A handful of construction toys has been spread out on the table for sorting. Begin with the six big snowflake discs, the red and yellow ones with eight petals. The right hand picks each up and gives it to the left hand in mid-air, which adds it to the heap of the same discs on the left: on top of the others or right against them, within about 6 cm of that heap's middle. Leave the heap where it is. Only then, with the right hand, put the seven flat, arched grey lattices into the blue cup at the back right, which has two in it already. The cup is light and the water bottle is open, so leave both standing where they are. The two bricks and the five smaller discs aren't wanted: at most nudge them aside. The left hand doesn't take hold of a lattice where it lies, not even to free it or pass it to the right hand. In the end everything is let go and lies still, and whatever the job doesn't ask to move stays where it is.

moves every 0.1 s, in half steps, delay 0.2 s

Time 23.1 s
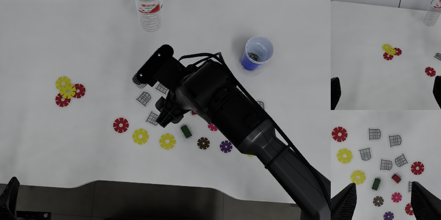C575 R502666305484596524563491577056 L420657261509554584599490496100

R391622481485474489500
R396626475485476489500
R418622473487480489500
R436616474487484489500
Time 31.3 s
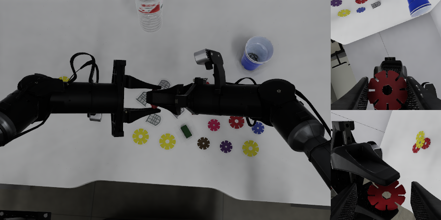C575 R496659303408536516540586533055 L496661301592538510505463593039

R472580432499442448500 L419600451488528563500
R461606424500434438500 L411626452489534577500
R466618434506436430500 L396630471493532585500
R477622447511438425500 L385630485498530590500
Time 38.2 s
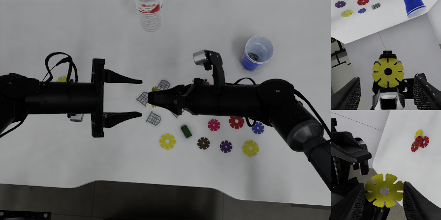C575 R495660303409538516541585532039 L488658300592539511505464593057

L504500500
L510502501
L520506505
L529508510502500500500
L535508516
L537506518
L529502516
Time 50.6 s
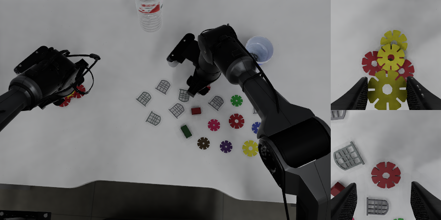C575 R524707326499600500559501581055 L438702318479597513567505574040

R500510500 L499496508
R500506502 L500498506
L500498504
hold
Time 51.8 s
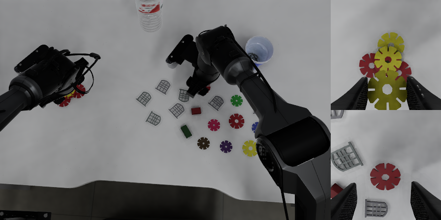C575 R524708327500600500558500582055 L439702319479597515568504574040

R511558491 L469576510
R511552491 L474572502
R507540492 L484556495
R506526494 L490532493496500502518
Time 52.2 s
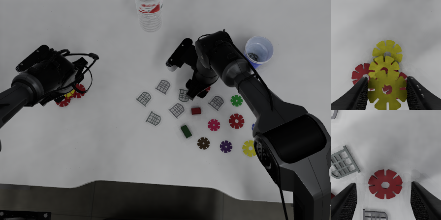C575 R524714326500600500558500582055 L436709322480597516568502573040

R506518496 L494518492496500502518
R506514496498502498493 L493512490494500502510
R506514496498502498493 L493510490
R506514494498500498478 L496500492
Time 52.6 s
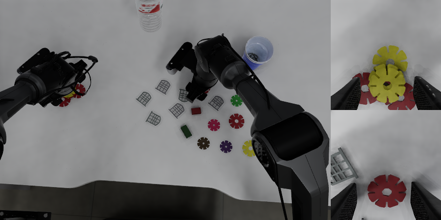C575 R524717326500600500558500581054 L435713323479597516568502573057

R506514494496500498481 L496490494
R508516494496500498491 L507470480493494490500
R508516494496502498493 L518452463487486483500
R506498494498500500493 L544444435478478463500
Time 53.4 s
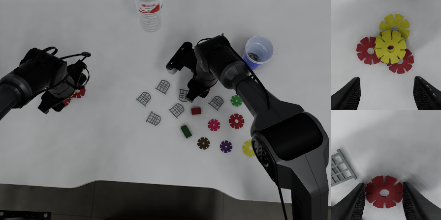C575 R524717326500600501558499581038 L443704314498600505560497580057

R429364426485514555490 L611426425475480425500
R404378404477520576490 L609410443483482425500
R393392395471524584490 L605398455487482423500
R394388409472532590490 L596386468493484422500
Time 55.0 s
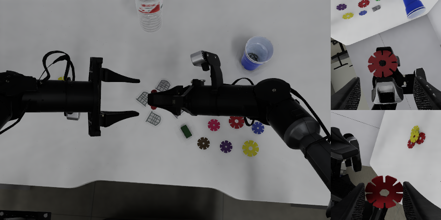C575 R495663303409540515542586530038 L486657301591540510506463593057

R502472500506500506490 L506498498
R500476500504500506490 L504498498
R500484500
R498488498502498504504
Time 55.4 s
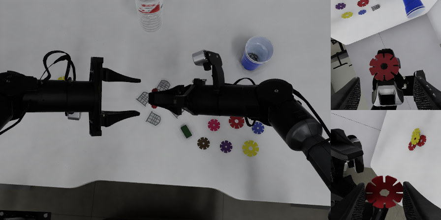C575 R496661303409539516542585531038 L487657301591539510506463593057

R498494498
R498496498502498500490
hold
R500498500500500500504
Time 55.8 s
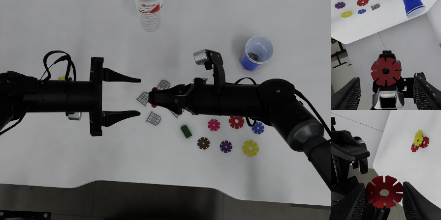C575 R495660303409537516541586532038 L487657301592539510505463593057

hold
R500500500500500500490
hold
L506502500
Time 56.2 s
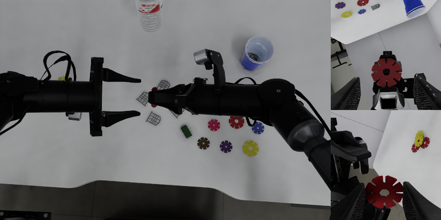C575 R495660303409537516540586532038 L487657301592539510505463593057

R500500500500500500504 L510502499
L522506503
R500500500500500500490 L533508508
L537512512
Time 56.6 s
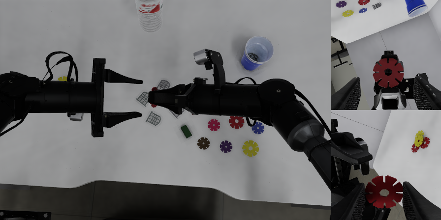C575 R495660303409537516540586532038 L488657300592539509506464593057

L539510516
R500500500500500500504 L531506516506496500500
L521502517506496500500
R500500500500500500490 L511496515504496500476
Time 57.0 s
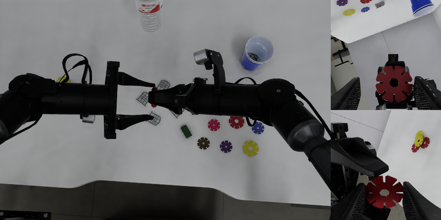C575 R495660303409537516540586532038 L494660300592539508507465593057

L507494514504496500476
R500500502500500500504 L505496510504498500488
L502498504502500500495
R500500502500502500518 L502498504502500500495
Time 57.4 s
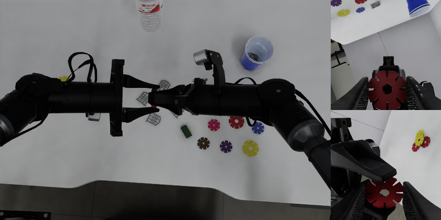C575 R495660303408537516540586533038 L496661301592538510505464593039

R500500502500502500518 L502498504502500500495
R512498499500500500511 L488494501502500500505
R522496497 L472488500
R539526481493494482500 L449520487497508518500
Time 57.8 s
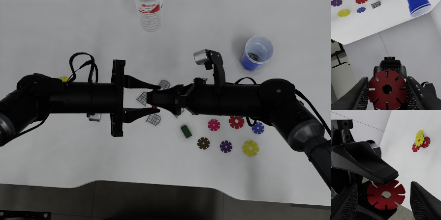C575 R496659303408537516540586532054 L496661301592539510506464593039

R550560465486484465500 L428552472494518538500
R565604456480478443500 L416598465490526563500
R577628455477476429500 L408624470491528577500
R594634466481478419500 L395632489497526584500
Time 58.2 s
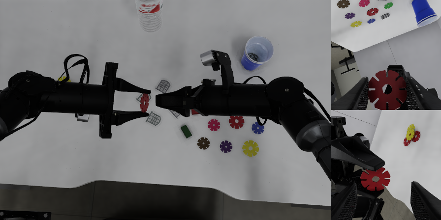C575 R501663301412546512548582531055 L489666299587550504515466593039

R609636477483482415500 L382634503502526590500
R626624494488486413500 L368618530510524592500
R635612509494488410500 L359602549518522593500
R642594531504492412500 L356578573528520590500
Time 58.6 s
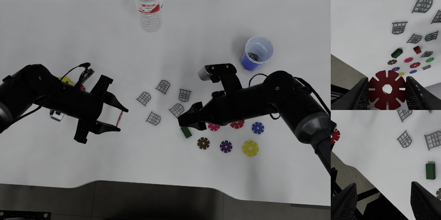C575 R516682296439579497574559532055 L473687296555583489543482588039

R645582543511494413500 L355560591534520588500
R619580545514496431500 L372536604539520578500
R593582542513496445500 L391516609540520568500
R552572527508496469500 L423502589533516548500
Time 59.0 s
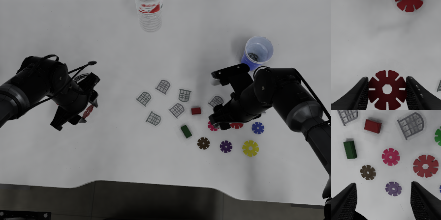C575 R538696300482598496591518537055 L452700305508600495560499580039

R525562510503496484500 L448494569526510532500
R510540499501498492500 L473494542517506517500
R506526496 L488494525511502509500
R504516494 L493494516508502503500
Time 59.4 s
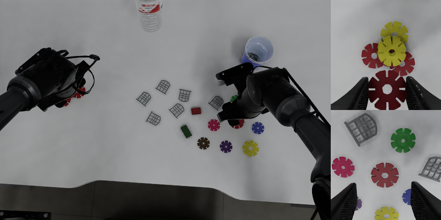C575 R546705305499600500592501538055 L440702317482598511567505574039

R504514494 L497496512506500502500
R503514492 L497496510
R504514494 L497496510
R504512494 L497496508
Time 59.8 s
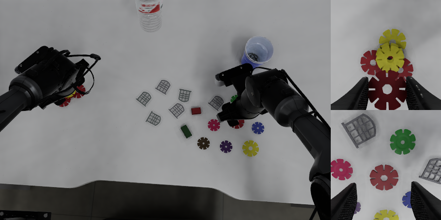C575 R546706305499600501592500538055 L439702318479597513568505574039

R502508496 L498496506
R500504498 L498498504
hold
hold
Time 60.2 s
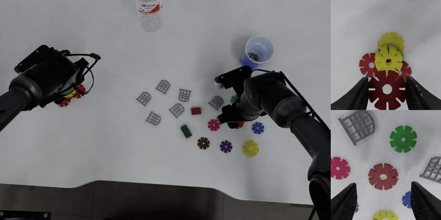C575 R547708304500600500592499539055 L439702319479597514568504573039

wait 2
R500510500 L492510504
R502520498 L487524509
R502538496 L479550511
R502550494 L471572510496500502500
R502544498 L476568504
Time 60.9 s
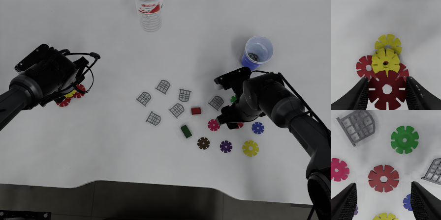C575 R547710304501600500592499539055 L438704321480597516568502573039

R500532500 L484554495
R500518502 L492530493496500500519
R500514500 L495516490496500500519
R502510500500502502493 L495510490496500500511
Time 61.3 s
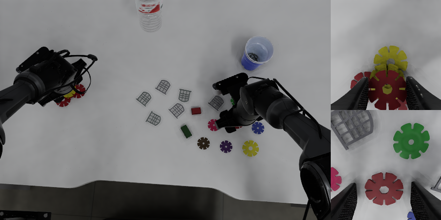C575 R547717303501600500592499539055 L435712323479597515568503573042

R502510500500502502493 L495510488
R500510500500500500478 L495500490
R500510498498500500481 L497490492
R500510496498500500491 L509470477492494493500
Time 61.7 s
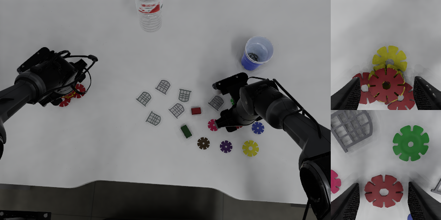C575 R547717304500600501592499539045 L435713323479597516568503573057

R502510496498500500493 L520452463489488483500
R502494496498502500492 L546444435480480465500
R502480496498500500492 L567446414471474450500
R494440494496500504490 L586448402466474438500
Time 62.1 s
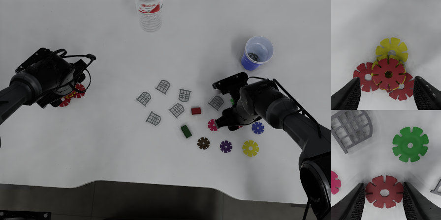C575 R547717304500600501592499539039 L437709320485598512566501575057

R486400493496502506490 L598448402466476432500
R443378480494502528490 L607436413471478428500
R404378466489502549490 L612424427477480425500
R367394458488500571490 L611408443483482423500
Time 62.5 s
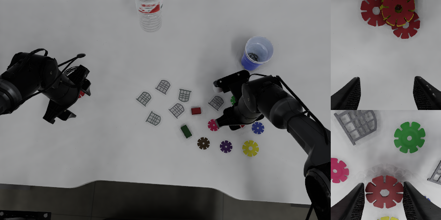C575 R545710303498600499592502538039 L450700307517599497553494585057

R345404460491500581490 L607398455487484423500
R342396476498504588490 L598386470493484422500
R345388484504506590490 L593376478499484424500
R360368501510510592490 L581368489505482424500
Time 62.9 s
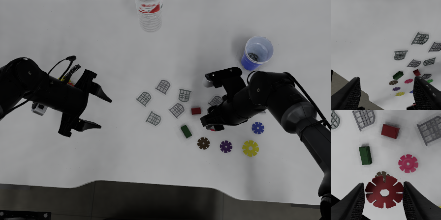C575 R526695298463593494587537534039 L467686300555583494537482591057

R371352512516514591490 L572364497507482425500
R397348527521518583490 L564382504510484435500
R418350531523518575490 L559400508511488445500
R448380525520514557490 L548440505506492466500
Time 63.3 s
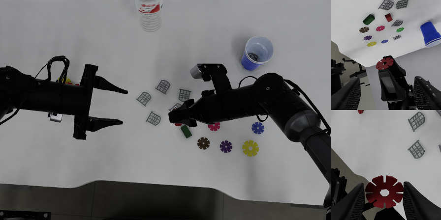C575 R505679299425566503563572529039 L479666299583556504516469594057

R467406518517510541490 L542470499503498480500
R482436505512504525490 L526488494501500490500
R488454495509498515490 L514496495
R491462491507496510490 L508500497
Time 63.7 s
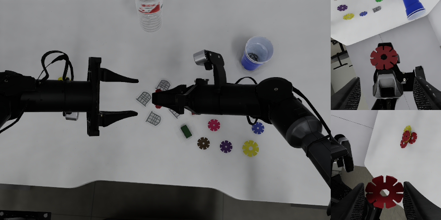C575 R497665304411542516545584528039 L486657301591540510506463593057

R491466489506494508490 L506500496
R493466488506494508490 L506500496
R493466488506496508490 L506500496
R494472492506496506490 L504498498
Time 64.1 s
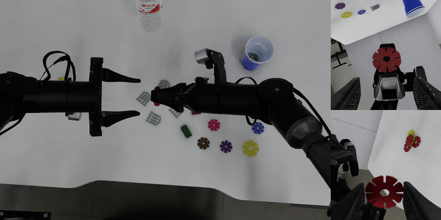C575 R497664305410540518544585529039 L487657301591539511505463593057

R496482496504498504490
R498492498
R498496500
hold
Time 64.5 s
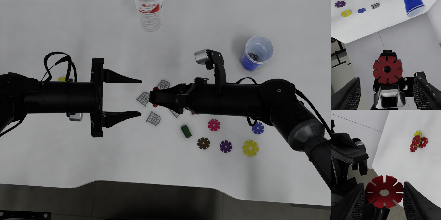C575 R496660303409538517541586531039 L487657300592538510505463593057

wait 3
L504500500
L510502501
L522506505
L533508510
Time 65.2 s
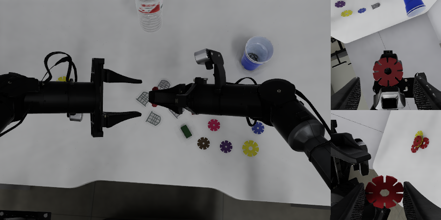C575 R496660303409537517541586532039 L488657300592538510505463593057

L539508516
L541508517
L531506514
L521502513
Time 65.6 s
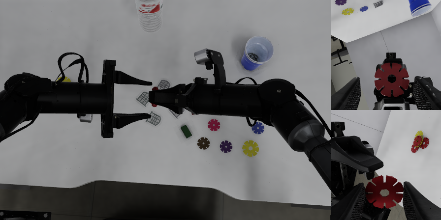C575 R496660303409537517541586532039 L493660300592538508506465593057

L511498511506498502476
L507496510506498502476
L503496510504498500488
L502496504
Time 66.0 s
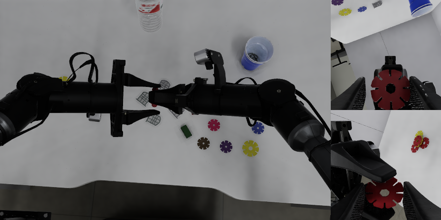C575 R496660303409537517541586532039 L496661301592538509505464593042

R502498502500500500518 L502496504
R502498502500500500518 L502496504
R514496499498500500511 L488492501502500500506
R528496492 L472488500
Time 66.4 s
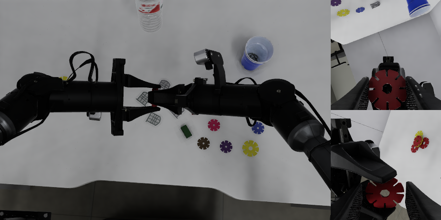C575 R496660303409537517541585532049 L496661302592538510505464593038

R546528473489494483500 L449520487497508520500
R563564452482488465500 L430554470494518538500
R578606433473486446500 L416600463492526561500
R589632424470486432500 L408626468493530577500
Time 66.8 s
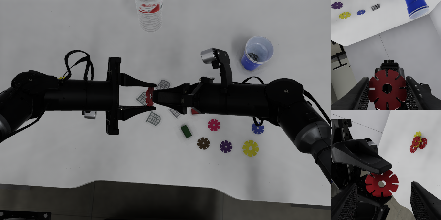C575 R500660302410540516543584532055 L493662301590543508509464593038

R606634429471490424500 L395632487495528586500
R620632438475494419500 L380634502500526590500
R639618453481498417500 L367620524508522592500
R652608462487500415500 L359606545516520591500
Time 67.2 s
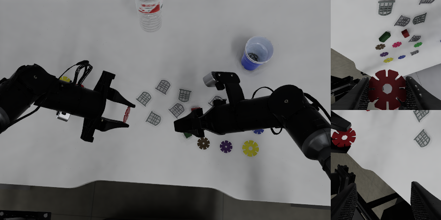C575 R513678291429571501569568525055 L478681297565575492537477590038

R663592478497502414500 L356580571528520590500
R672580489503504414500 L355562589534522588500
R650578502509502425500 L372536600539520578500
R629580510512502439500 L388518603538520570500
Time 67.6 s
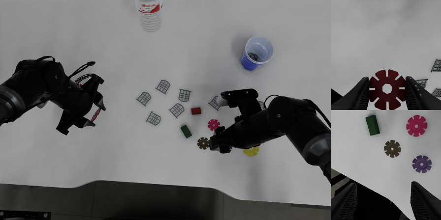C575 R536694285468595494592532523055 L457698302520598492557495582038

R581572507508500463500 L421504585533516550500
R542564501503500480500 L446496568526512534500
R520542499499500492500 L470494540517506517500
R512526497 L487496523508502507500
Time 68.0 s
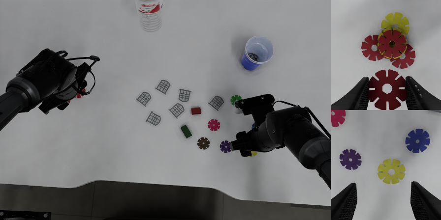C575 R553704286498600500597502524055 L441702316484598509567504575038

R510516495 L495496514506500504500
R510514493 L497496510
R510514493 L495496510
R510510493 L495496508
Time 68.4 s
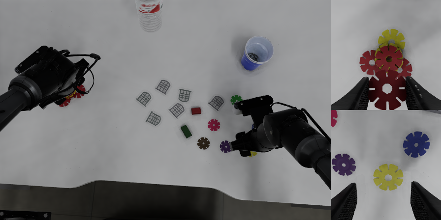C575 R553707286499600501597501524055 L439702318480597513568504574038

R506506498 L497498508
R504502498 L496498506
L498498504
hold
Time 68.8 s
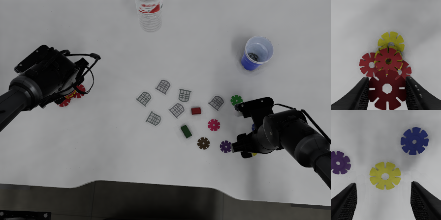C575 R555708286500600500597500524055 L439702319479597514568504574038

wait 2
R500516500 L492512504
R502534500500502500500 L486524507
R502546500 L479548509498500500500
R500548502 L471568510
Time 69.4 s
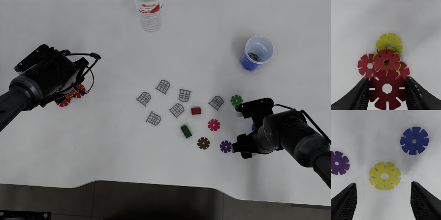C575 R555710285500600499597500524055 L439702320479597516568503573038

R500536502 L476564502
R500526502 L486550495
R500514502502500500493 L492528493496500502520
R500508502502500500493 L496514492496500502520
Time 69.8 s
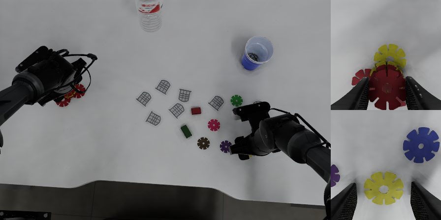C575 R555717285500600499597500523055 L435711323479597515568503574038

R498508500500498500478 L495508490496500502512
R496508500500498500481 L497506492
R494508498500498500491 L498496494
R494508498500498502492 L498488494
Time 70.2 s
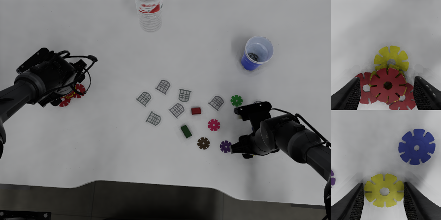C575 R556717286501600500597499522040 L435713323479597515568503573057

R496494498500498502492 L509468481493496490500
R496482498 L520448467489488483500
R490446499 L548442437480480463500
R486410499498498504490 L571446413471474450500
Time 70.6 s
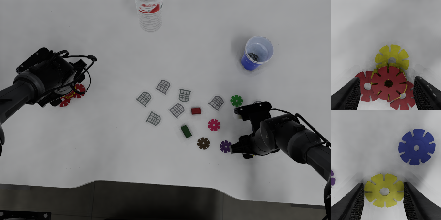C575 R556717286501600500597499522040 L436711322481597514568503574057

R446392497493498522490 L590448404468474438500
R407388492491498541490 L600448401468476432500
R367408492492494561490 L607436413471480428500
R343422496492494571490 L612424427475480423500
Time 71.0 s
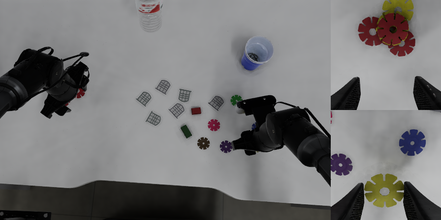C575 R553705286495600499598505522040 L447702311507600501556496583057

R338424508499492576490 L611408443483482423500
R337418520505494578490 L607398455487482423500
R348406530511496577490 L600384470495484422500
R354398537515498577490 L593376478499484422500
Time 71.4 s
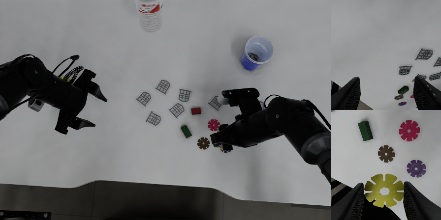C575 R530693287460592497589540521040 L463690301546589493541486590057

R369384548519502577490 L579368489505484424500
R379376554523504575490 L572364497507482425500
R401378554524506569490 L564382504508484435500
R417382551526506560490 L561400508509486445500
